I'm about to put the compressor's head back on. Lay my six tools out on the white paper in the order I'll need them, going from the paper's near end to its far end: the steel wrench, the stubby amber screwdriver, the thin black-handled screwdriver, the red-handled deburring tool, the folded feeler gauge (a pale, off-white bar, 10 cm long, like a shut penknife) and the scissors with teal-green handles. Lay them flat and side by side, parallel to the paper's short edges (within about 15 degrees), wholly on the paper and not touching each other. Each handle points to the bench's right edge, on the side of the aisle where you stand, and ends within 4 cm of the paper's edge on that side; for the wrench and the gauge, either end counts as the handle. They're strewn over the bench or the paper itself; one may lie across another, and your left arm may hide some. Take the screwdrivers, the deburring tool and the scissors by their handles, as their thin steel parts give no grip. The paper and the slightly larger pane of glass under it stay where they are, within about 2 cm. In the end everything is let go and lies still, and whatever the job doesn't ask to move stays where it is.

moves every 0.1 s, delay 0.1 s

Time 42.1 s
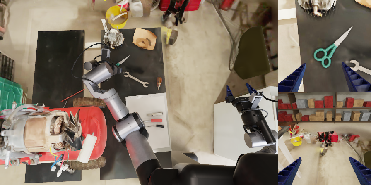C578 R628717309490525596599502510104e644711178 L458736341506586551599500490080e487686253

hold
L501503502
L501505504
L501506505
L501505505
L500505504
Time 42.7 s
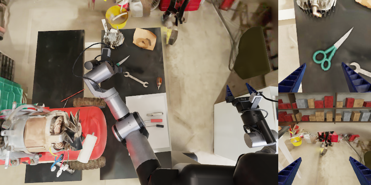C578 R628717309490525596599502510104e644711178 L459738343506586551599499490080e487685254

L500505504
L500505504
L500505505500500501500
L500504503
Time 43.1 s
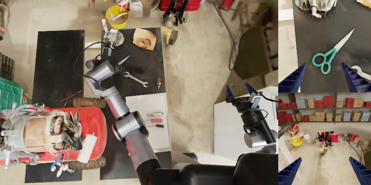C578 R628717309490525596599502510104e644711178 L459740345506586551599499490080e487684255

L500504501
L499506500
L500508500
L500508499
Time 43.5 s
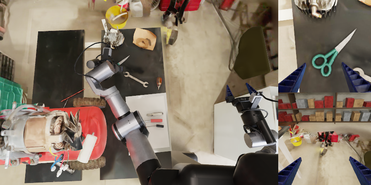C578 R628717309490525596599502510104e644711178 L459742345505586551600500490080e488684255

L500508499
L501509499
L501509499
L501509499
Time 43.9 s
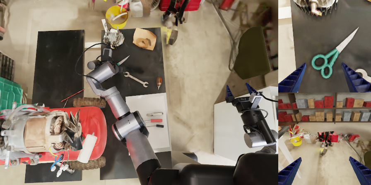C578 R628717309490525596599502510104e644711178 L459745345505586551600500490080e487684255

L500508500
L500508500
L500507500
L500506500
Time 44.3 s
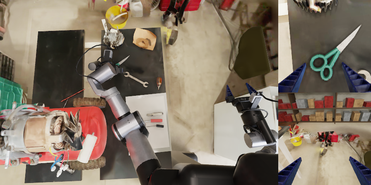C578 R628717309490525596599502510104e644711178 L459748345505586551599500490080e487684255

L500505499
L500504499
L500504499
L500504499
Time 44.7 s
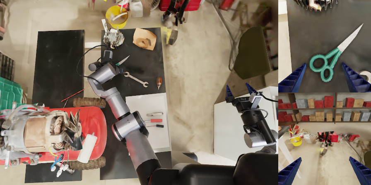C578 R628717309490525596599502510104e644711178 L459750345505586551599500490080e487684255

L500504499
L500504499
L500504500
L500504499
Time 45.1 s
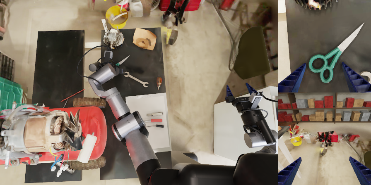C578 R628717309490525596599502510104e644711178 L459751345505586551599500490080e487684255

L500500500
hold
hold
hold
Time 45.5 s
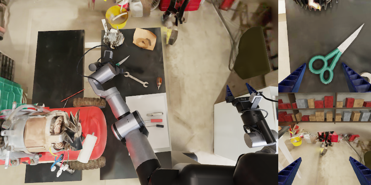C578 R628717309490525596599502510104e644711178 L459751346505586551599500490080e487683255

L499500500500500500460
L499500500500500500460
L500500500501500500460
L500500500501500500460
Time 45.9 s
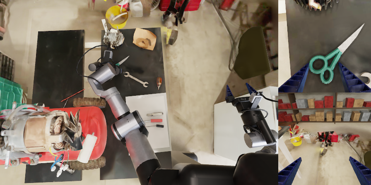C578 R628717309490525596599502510104e644711178 L458751346505586551600500490066e487683255

L501492500499500500460
L502483500497499501490
L504472504493497503490
L508467506488496504490
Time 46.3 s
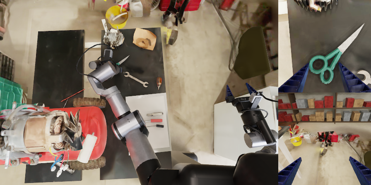C578 R628717309490525596599502510104e644711178 L459747345503588548600501492066e488682256

L508478506493498502490
L505493502
L501503497
hold
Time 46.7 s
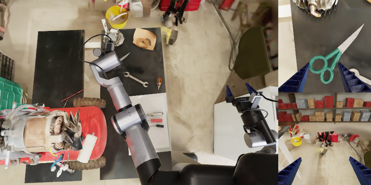C578 R628717309490525596599502510104e644711178 L461739347500591541600503494066e489672262

hold
hold
L502500500e500498501
L503499501500499499490e500497501
L505498503500498499490e501496502
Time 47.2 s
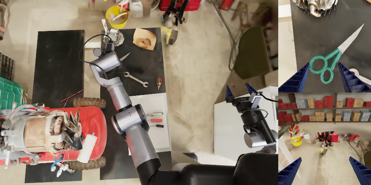C578 R628717309490525596599502510104e644711178 L461740346500591540600503494066e489673262

L506496504500497498490e501496502
L508494505500496497490e501496502
L510493505500495497490e502497502
L513492506500494497490e504499502
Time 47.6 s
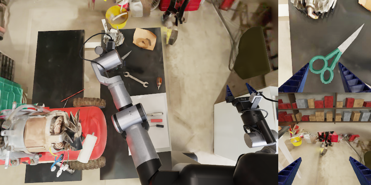C578 R628717309490525596599502510104e644711178 L464738348501592540600499500066e489671262

L515492506500494497490e504499502
L518491507500494496490e504499502
L519491507500493496490e505498503
L521490506500492495490e505498503
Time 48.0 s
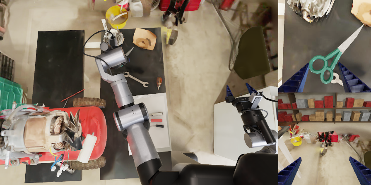C578 R628717309490525596599502510104e644711178 L471735350503592540599493510066e491670263

L523490506499491494490e505497503
L523489506499491495490e505494504
L524489504498490495490e506496503
L526490503498490495490e506495504
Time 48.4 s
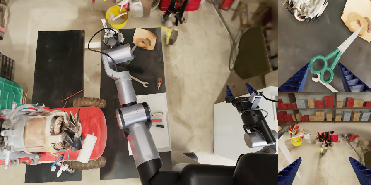C578 R628717309490525596599502510104e644711178 L481731352505592539595484525066e493668265

L528491503497489494490e507495504
L527492501497489494490e507494504
L529492499496488494490e506496503
L529494497495488495490e507495503
